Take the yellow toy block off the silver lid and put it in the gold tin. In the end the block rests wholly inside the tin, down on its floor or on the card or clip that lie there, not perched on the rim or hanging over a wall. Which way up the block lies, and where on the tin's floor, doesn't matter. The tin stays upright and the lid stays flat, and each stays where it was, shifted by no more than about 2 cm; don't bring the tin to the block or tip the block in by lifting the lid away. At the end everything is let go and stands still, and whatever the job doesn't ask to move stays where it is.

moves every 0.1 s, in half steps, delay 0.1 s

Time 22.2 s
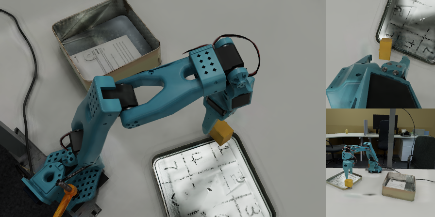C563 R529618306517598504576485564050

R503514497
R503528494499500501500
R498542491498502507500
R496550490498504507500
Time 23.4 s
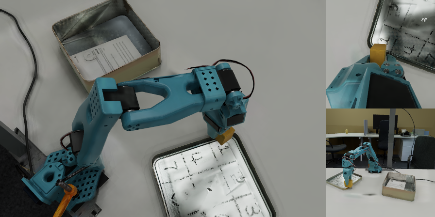C563 R528629304514599502577488562024

R497486503500498497490
R497472506
R495456530502486493490
R489446553503476489490
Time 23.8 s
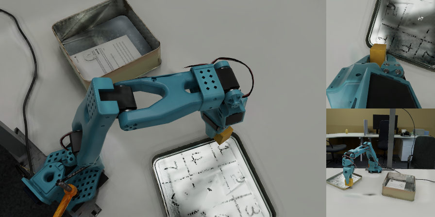C563 R527626304513599502577489562024

R478444585505460485490
R465452606506450486490
R449460613506446489490
R439468608506446489490
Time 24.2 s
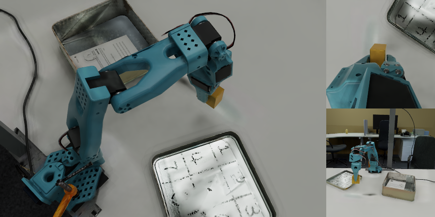C563 R520617322518598510554482582024

R425476602506444492490
R417478596506444492490
R407484585504444496490
R401488578504444496490
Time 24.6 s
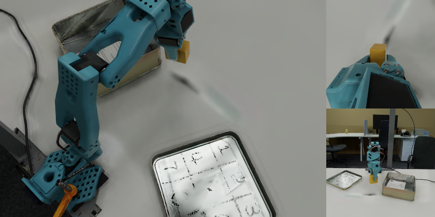C563 R505613341517597519520478595024

R391496568501444499490
R384502558499446499490
R399508541497454500490
R413508529497460500490
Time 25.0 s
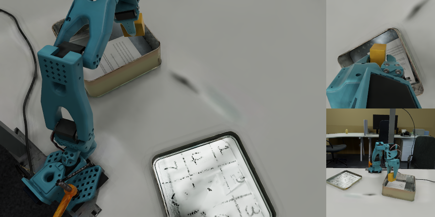C563 R484613352510597524485477596024

R439506516497472500490
R454504509499480499490
R477502505500490500490
R489500502
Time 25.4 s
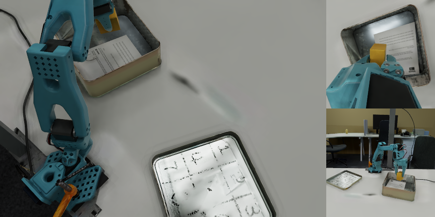C563 R475614354507597524472478594024

R493502501
R494500503
R493502501
R494500503
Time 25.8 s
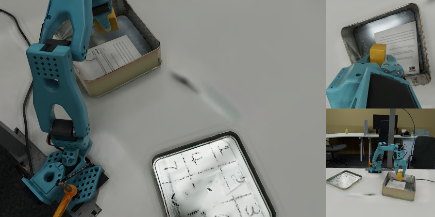C563 R475614354506597524472479594024

R496500501
hold
hold
hold
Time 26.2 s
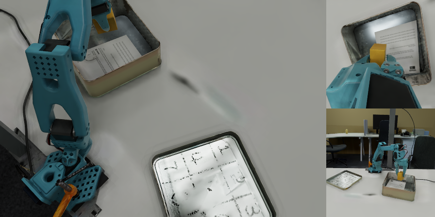C563 R475614354506597524472479593024

hold
R500520500497498500490
R500538500494496500490
R500562494487498501490
R500574494484502501490
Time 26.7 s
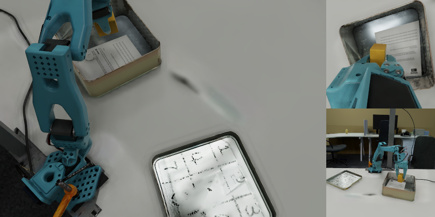C563 R475620355506597523471480593024

R500564494486502502490
R499548496490500501490
R500530497493500501490
R500520494493500501490
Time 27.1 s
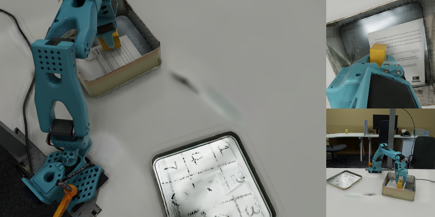C563 R475631355505599516470487595024

R500510497
R500504497
hold
hold
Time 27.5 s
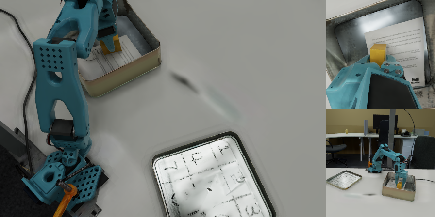C563 R475631355505599514470488595024

R500500503500498500520
R498498507500494500520
R497486503500496500517
R499472501500498500505
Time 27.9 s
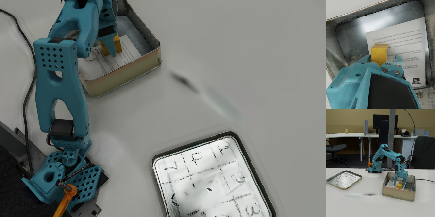C563 R474631355505599514469489595042

R499436501510500499500
R500406503520500498500
R501412507523500498500
R500438506520500498500
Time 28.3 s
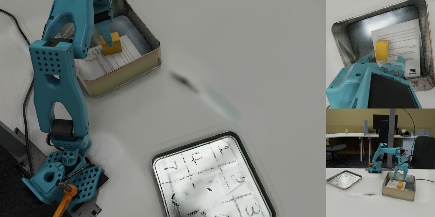C563 R474617355506597522469481593043

R501468501513500499500
R500484500507500499500
R500494500
hold
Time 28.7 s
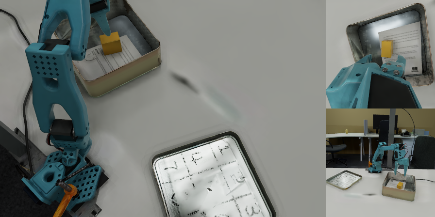C563 R474613356506596527469476592043

hold
hold
hold
hold
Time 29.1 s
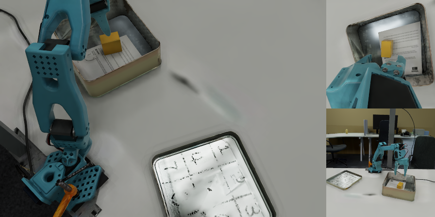C563 R474613356506596527469476592043

hold
hold
hold
hold
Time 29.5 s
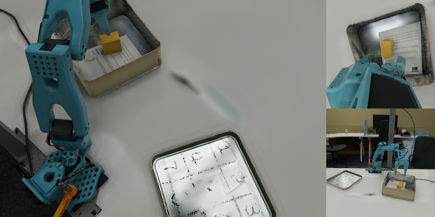C563 R474613356506596527469476592043

hold
hold
hold
hold
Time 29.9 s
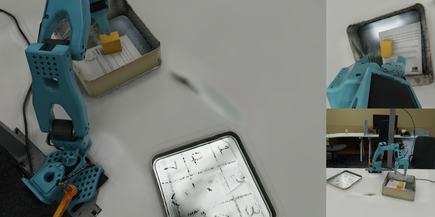C563 R474613356506596527469476592043

done
